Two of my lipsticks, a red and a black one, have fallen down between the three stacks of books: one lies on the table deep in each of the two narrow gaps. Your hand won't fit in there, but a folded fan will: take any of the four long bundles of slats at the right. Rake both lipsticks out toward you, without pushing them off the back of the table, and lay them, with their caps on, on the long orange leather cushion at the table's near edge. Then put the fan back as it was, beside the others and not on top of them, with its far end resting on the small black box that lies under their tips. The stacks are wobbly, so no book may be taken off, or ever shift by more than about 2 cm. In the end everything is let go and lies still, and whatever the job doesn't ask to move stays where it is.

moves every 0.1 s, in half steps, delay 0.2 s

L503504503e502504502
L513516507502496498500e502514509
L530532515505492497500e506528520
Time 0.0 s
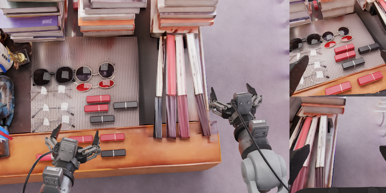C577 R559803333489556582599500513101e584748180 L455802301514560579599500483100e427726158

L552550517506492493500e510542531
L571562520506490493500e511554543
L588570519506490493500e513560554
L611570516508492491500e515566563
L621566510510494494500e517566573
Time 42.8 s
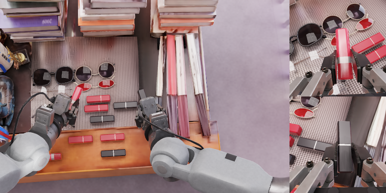C577 R499832324481576563595498532022e599750246 L446829324523578559593500463020e376713232

R496506432500476500490 L502508433498524502490
R494504433500476500490 L502506433500524502490
R491504427500474502490 L507504428500526500490
R496504434498476500490 L503506431498524500490
R496510442498480500490 L502508433498524500490
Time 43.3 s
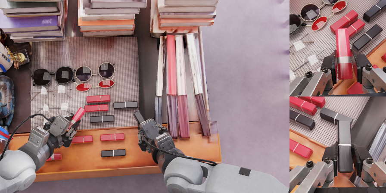C577 R497833307467575557585498552022e607746242 L448830308535578552583501444020e373706229

R493514447500482500490e516492485 L503508429498526500490
R497516456500486500490e512494484 L500508434498522502490
R499530465500492500490 L499514440500520502490
R501538478 L502520445500518500490
R502536482 L498522454498512502490
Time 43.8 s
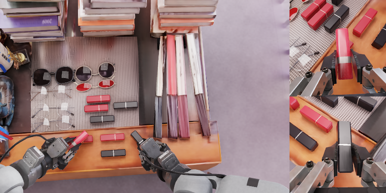C577 R496836294459576551576498565022e612743240 L450832292546578543569500427020e371701227

R498524489 L496524471498506502490
R499516496 L502526482
R499514496 L499528484
R499514496 L499522487
R497508497 L497512493
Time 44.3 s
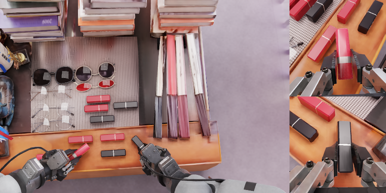C577 R496843292459576551576498565022e611745239 L450837284548578539563500422020e372703227

R497504497 L498510498
R497502497 L498512498
R498504498 L499516496
R498506498 L499516496
R499504496 L500512498
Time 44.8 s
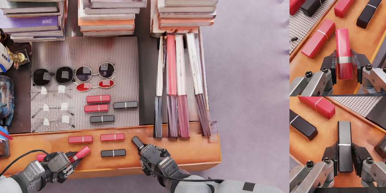C577 R496845292459576551576498565022e610745239 L450841283548578539563500422020e373706226

R501504496 L500510498
R501504496 L500504498
R501504496
R501504496
R501504496
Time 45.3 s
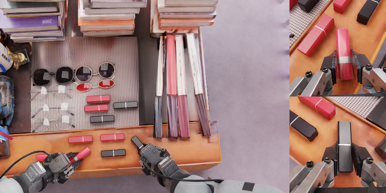C577 R496845292458575551576498565021e610745239 L450843283548578539563500422020e373708227

R501504496
R501504496
R501504496
R501504496
R501504496
R501504496
R501502496
R501502496
R501504496
R501504496498498500517 L500500500500502500518
R501504496498498500517 L500500500500502500518
R502502498500500500515 L498500502500500500516
R501496504502500500505 L497502503500500500506
R499496504
R500496502
R497496503
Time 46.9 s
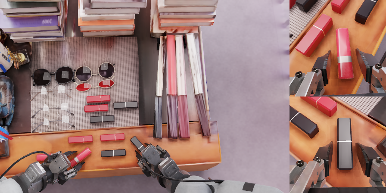C577 R496846291458576550575498566037e610745239 L450843282549578538562500422037e373707227

R500498502
R502488498 L498492498
R503480495 L497486497
R508456493 L491470494
R510436490 L490458492
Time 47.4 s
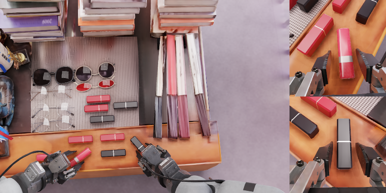C577 R496844291458576550575498566037e611744239 L449843282549578539562500422037e373706227

R508412500 L489440494
R505400507 L491430496
R499414514 L493426505
R498438510e516486493 L496426507
R499470506e508494493 L500448508
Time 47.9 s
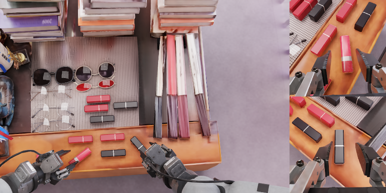C577 R499827290459576550575497566037e618739238 L446830281549578538562500422037e370695226

R500488502 L501470504
L502484502
L500486502
L500492502
hold
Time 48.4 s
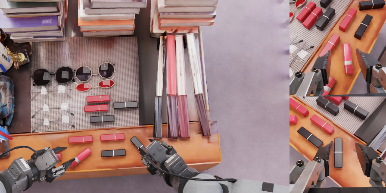C577 R499821291458576550575498566037e619737238 L446821283549578539562500422037e368686225

hold
hold
hold
hold
hold
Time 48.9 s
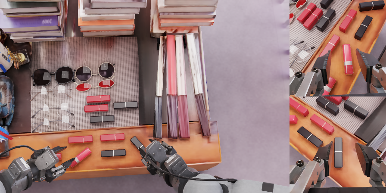C577 R499821291458576550575498566037e619737238 L446820283549578539562500422037e368685225

hold
hold
hold
hold
hold
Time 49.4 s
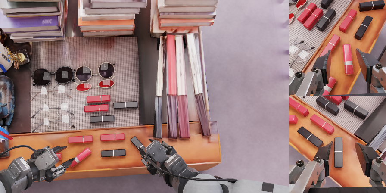C577 R499821291458576550575498566037e619737238 L446820283549578538562500422037e368685225

hold
hold
hold
hold
hold
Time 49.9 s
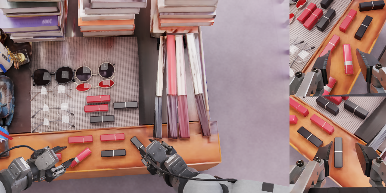C577 R499821291458576550575498566037e619737238 L446820283549578538562500422037e368685225

done
